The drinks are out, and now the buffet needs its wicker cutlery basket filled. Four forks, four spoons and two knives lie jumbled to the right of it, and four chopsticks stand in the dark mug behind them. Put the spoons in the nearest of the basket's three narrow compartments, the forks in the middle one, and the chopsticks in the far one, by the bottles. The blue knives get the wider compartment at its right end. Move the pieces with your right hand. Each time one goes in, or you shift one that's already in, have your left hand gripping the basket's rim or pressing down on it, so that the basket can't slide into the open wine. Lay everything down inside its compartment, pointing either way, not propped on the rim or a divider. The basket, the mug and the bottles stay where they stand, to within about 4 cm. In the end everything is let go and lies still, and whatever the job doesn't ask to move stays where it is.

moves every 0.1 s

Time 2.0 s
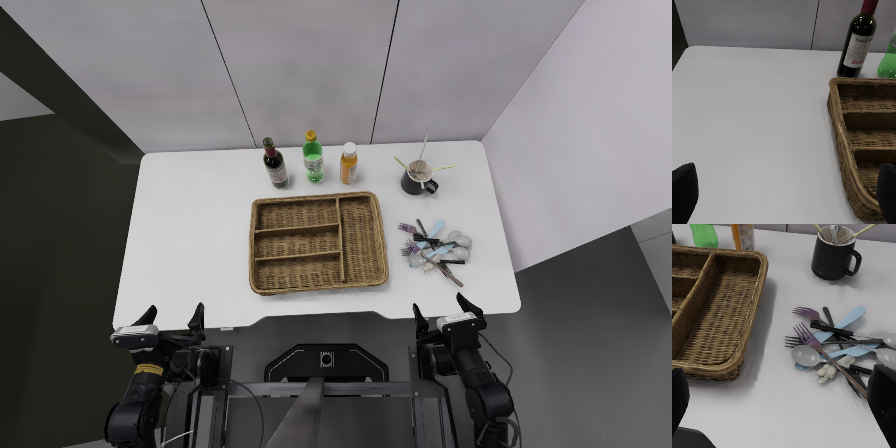C570 R560697275482550585598499521099 L414691272497547588600495505100

R501497502499502501460 L502501501499500498460
R503494503497503502460 L504503503497500496460
R506486508494507505460 L508507506494500491470
R509478512492511508465 L513510509491499486489
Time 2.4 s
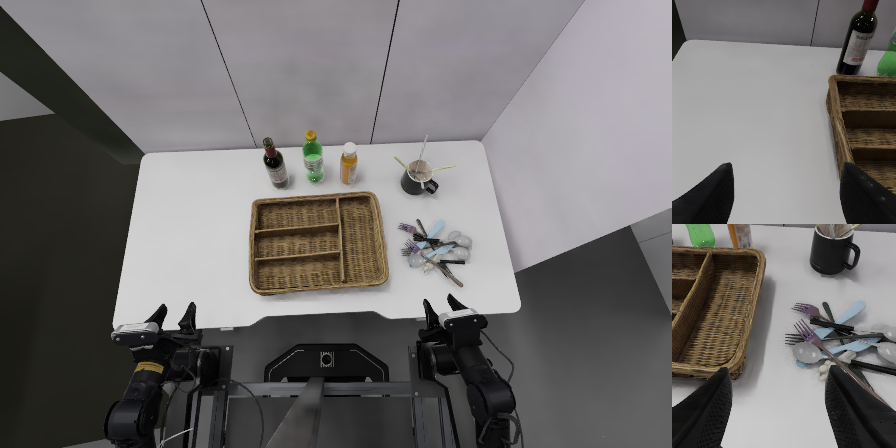C570 R561696276484554583599504517044 L415692272499550587599492506058

R513472518491514510479 L517512511489498481500
R515470522490516510494 L520514513488498478500
R515471527490518510500 L520514513487497477500
R515472529490519510500 L520515512486496478500
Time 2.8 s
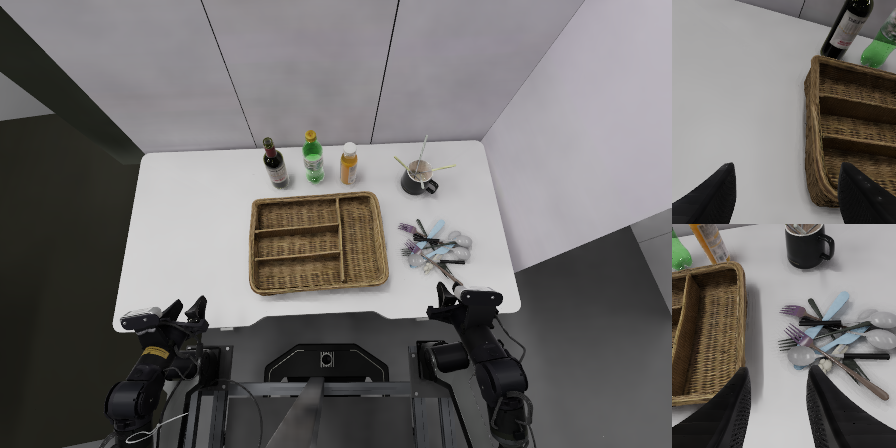C570 R564686283491562578599517498030 L420697276508560580595471512057

R514475532490519509500 L521514511485495478500
R514478534491519509500 L521514510485495479500
R513481537492518508500 L520514510485493479500
R513484538493519507500 L519515509485493479500
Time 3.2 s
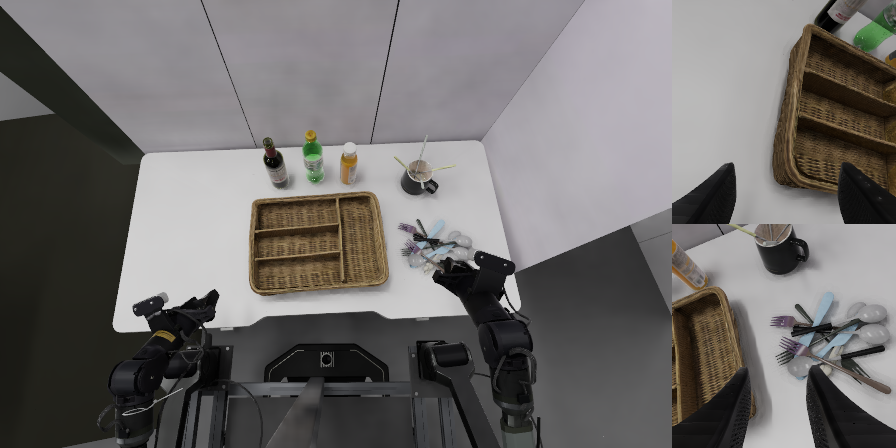C570 R567679294500570571594525476030 L426701278518569570586454523057

R513487539493519506500 L519515508485492480500
R512489540494518506500 L518515508484491480500
R510491541495517505500 L518514507484490481500
R509494541495517505500 L518514506484489482500
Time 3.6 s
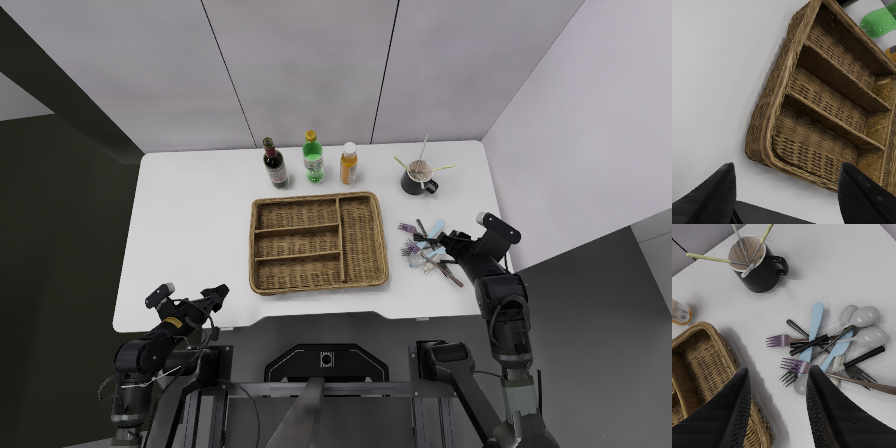C570 R570676308509576564585528455030 L432705281528575560571442539057

R510497541496518504500 L516515506483489484500
R509499542496517504500 L514516505483489485500
R508502542497517503500 L515516504483489485500
R508504542497516503500 L517515504482488484500
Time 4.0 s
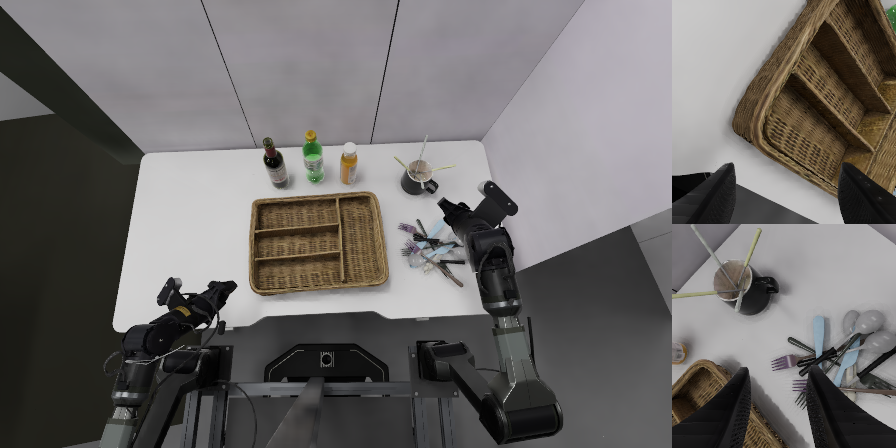C570 R572678322517580557573529438030 L436710282534580550556440558057

R508506541498516502500 L516515504482487485500
R508508540498516502500 L516515503482487485500
R507511539498516502500 L515515502482487486500
R507512539499515501500 L515515501481487487500
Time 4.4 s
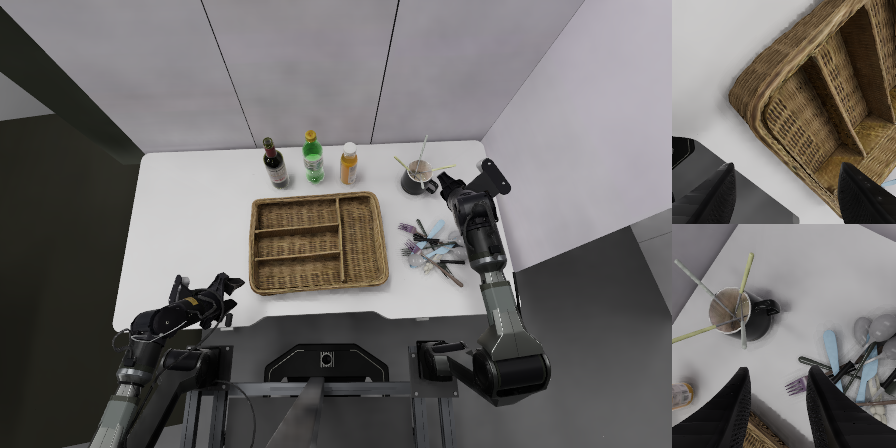C570 R573681334523583551561529426030 L440714283540582541540445573057

R506514538499515501500 L514515501481486488500
R506516538499515501500 L514515501481485488500
R506518536500515500500 L514516500481485489500
R506520535500515500500 L514516499481485489500
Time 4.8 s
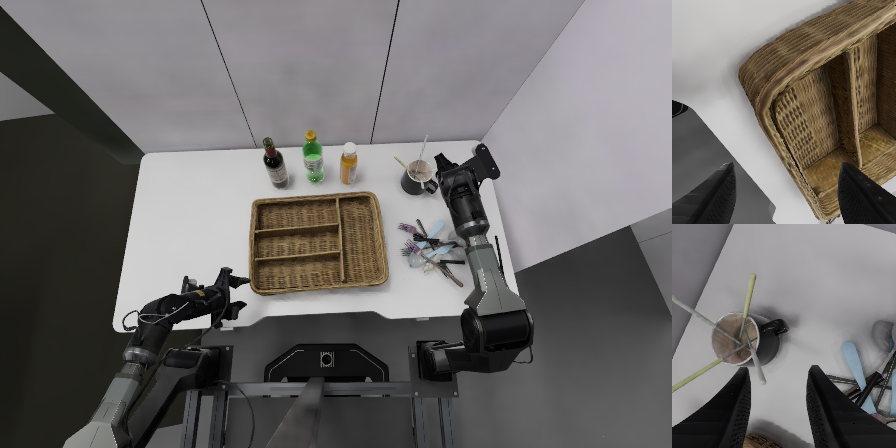C570 R574688348531584545545528416030 L444719284545584530519459589057

R506522534501515499500 L513516499480485490500
R505522534501514499500 L512516499480484490500
R505524532501514499500 L512517498480484491500
R505525531501514499500 L512517497480484492500
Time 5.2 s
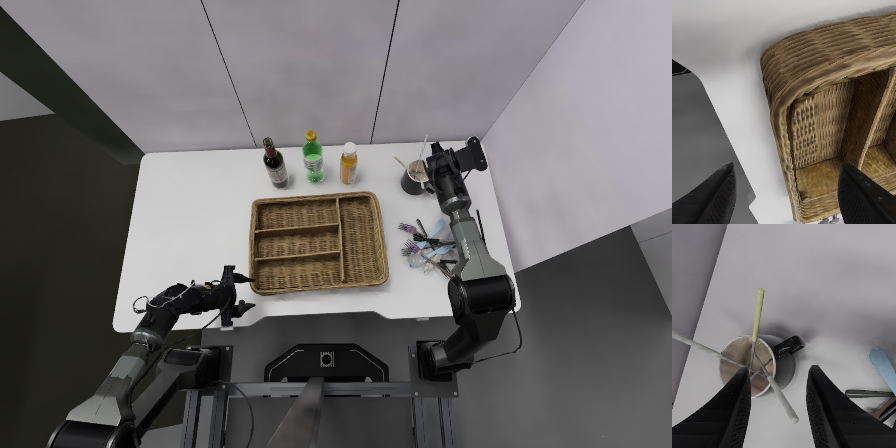C570 R575697359538584539531529409030 L448724284550584520499477597057

R505524527501513499500 L509512497486489495500
R505522523501511498500 L506507498492494497500
R504518518501509498500 L503504498496497498500
R503510511501506498500 L502502498497498498500
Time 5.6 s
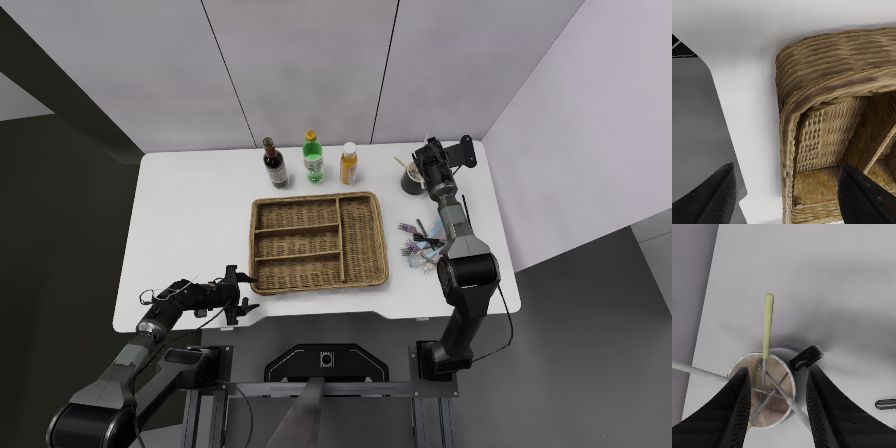C570 R576706367542583535520529407030 L449726284551585517492485599057

R503507509502505498500 L502502498497499499500
R503506508501504498500 L502503498
R503506508501504499500 L501502498
R503506508501503499500 L501501499
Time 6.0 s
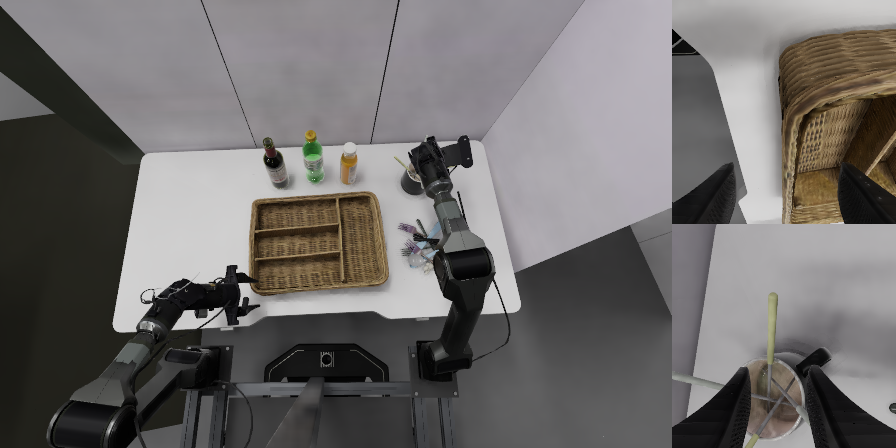C570 R576709369544583534516530406030 L449727284551585516491487599057

R503505506501503498500
R503505506501503498500
R503504507501503498500
R502504507501503498500
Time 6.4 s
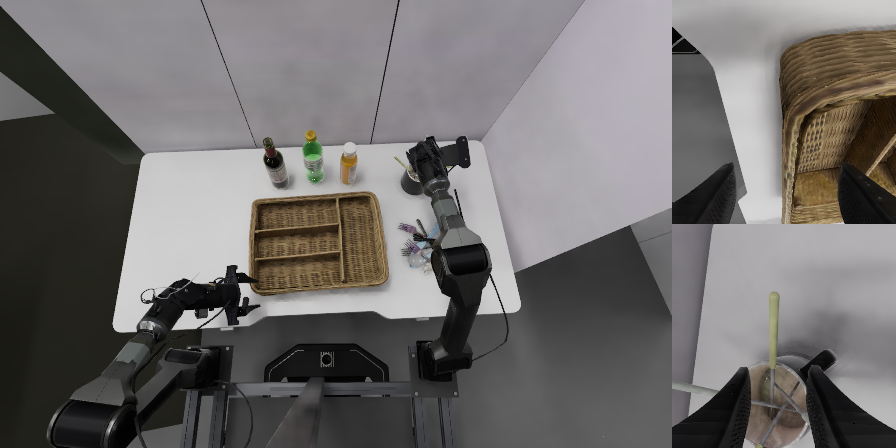C570 R576711371545583534514531406030 L449727284551585515491487599057

R502502505
R502499502
R502498501
R502497500
R502497500
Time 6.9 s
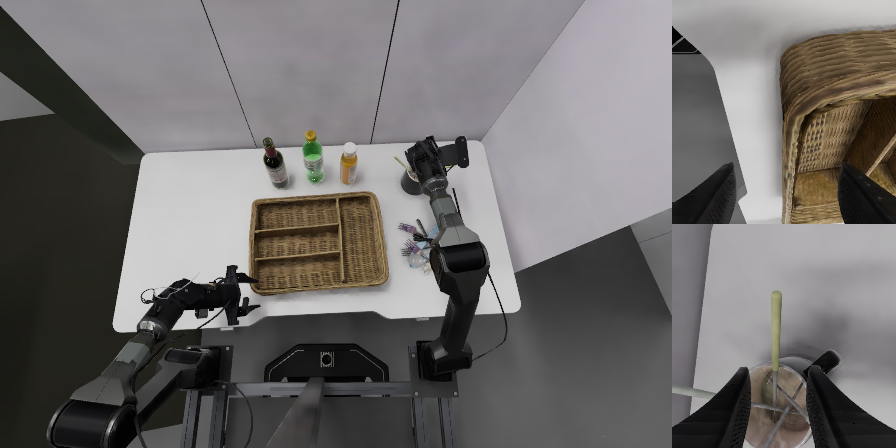C570 R576712372546582533512531406030 L449727284551585515491488599057

R502497500
R501498501
hold
hold
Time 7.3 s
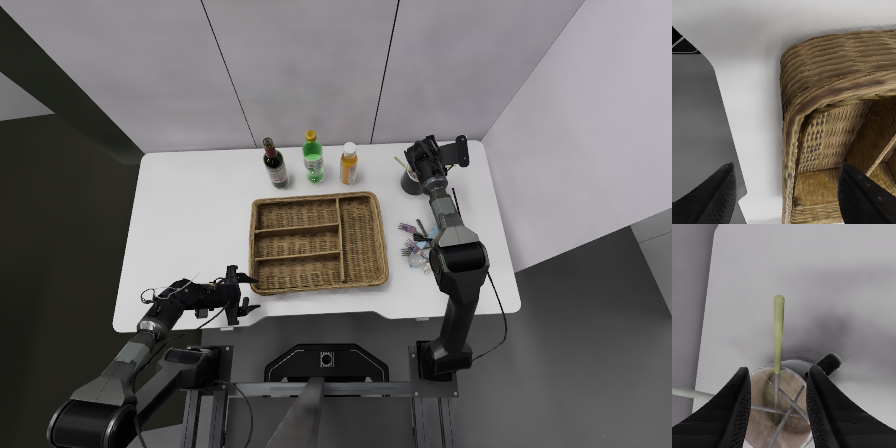C570 R577712372547582533513531406030 L449727284551585515491488599057

hold
hold
R502502501 L503504500
R503504502 L505507501
R507509505501501500500 L510516503
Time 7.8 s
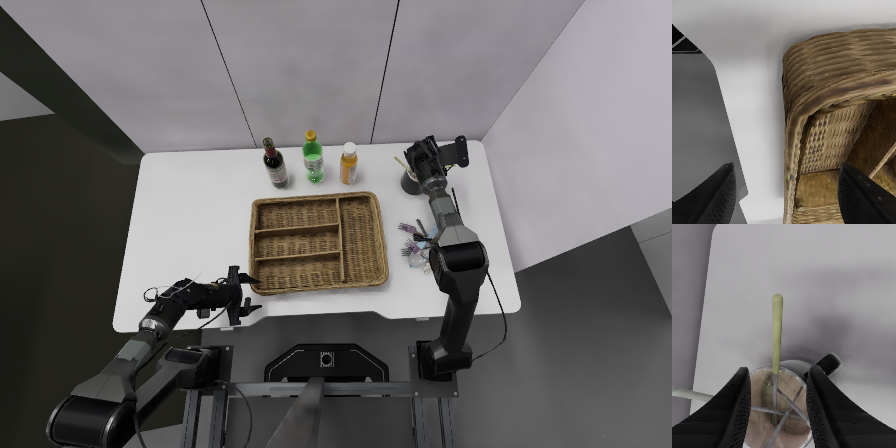C570 R577713372547582533513530406030 L451728284551585515491488599057

R511514508 L514523504
R513517510502501500500 L516526505
R514517510 L515524505
R513516509502501501500 L513520505
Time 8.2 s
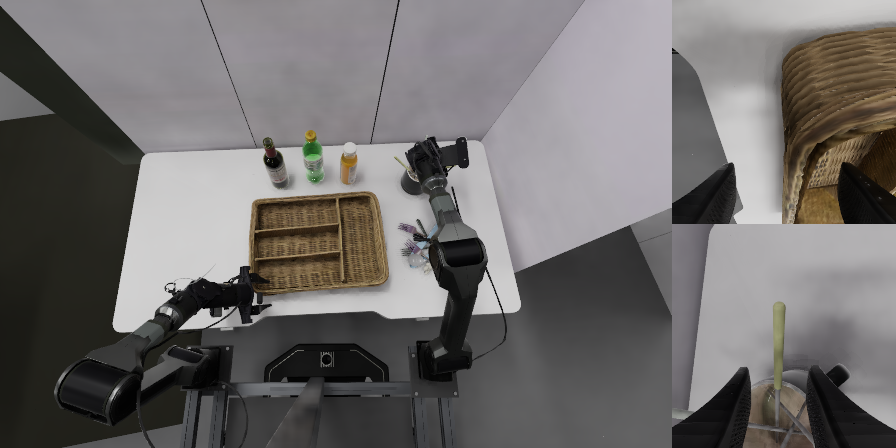C570 R579717374548581533511532406030 L456737286551585515490489599057

R510513507 L509515503
R509513506 L505508502
R508511506 L502504500
R508509506 L500501499
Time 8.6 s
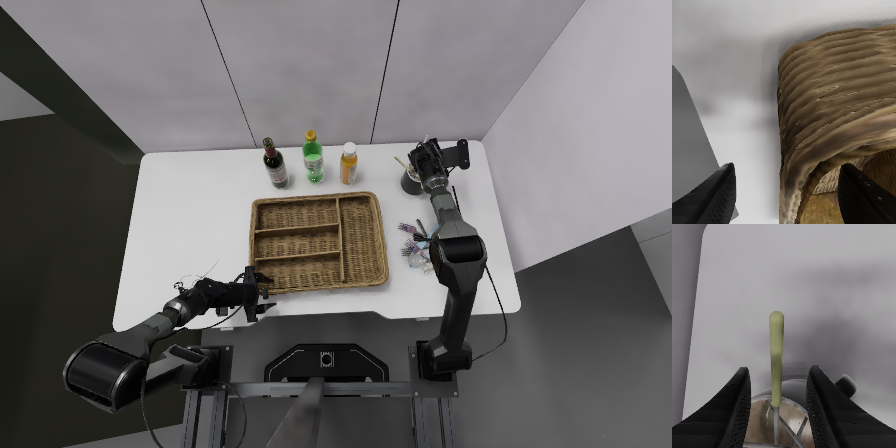C570 R582721376548582532511531406030 L457739287551585516490488599057

R508508505
R507507506
R507507506
R507507506
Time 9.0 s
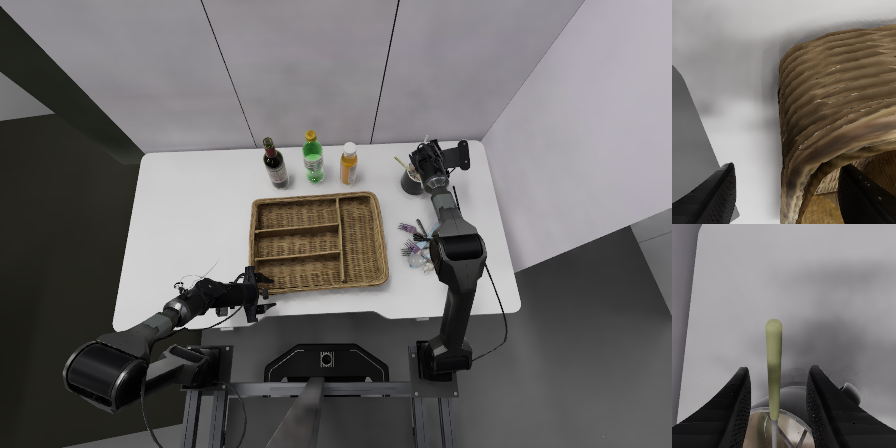C570 R583724377548582532511531405030 L457739286551585515490488599057

R506504505
R505501504
R503499503
R503499503
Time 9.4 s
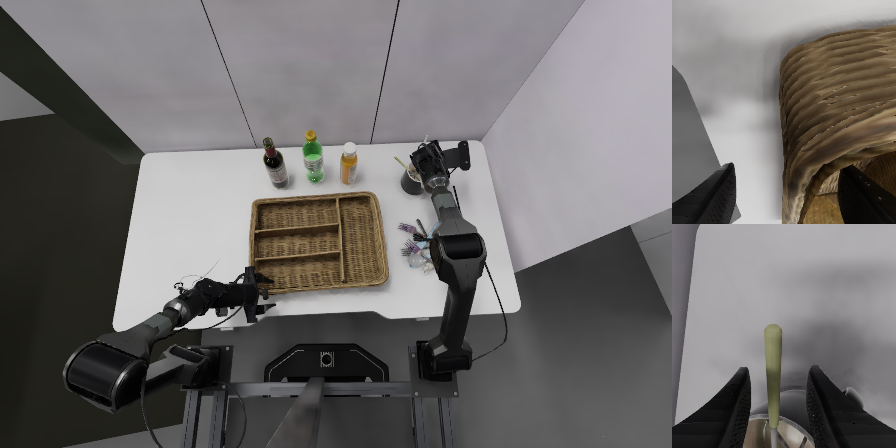C570 R584725377548582532511531406030 L457740286551585515491488599057

R503499503
R502499502
R502499501
hold
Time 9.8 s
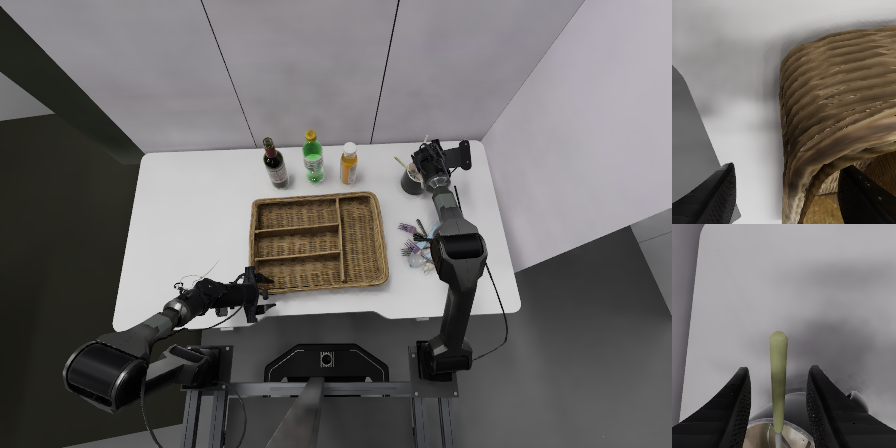C570 R584725378548581533511532406030 L457740286551585515491488599057

hold
hold
hold
R500500500500500500469 L500500500500500500460
R500500500500501500469 L500500500500500500460
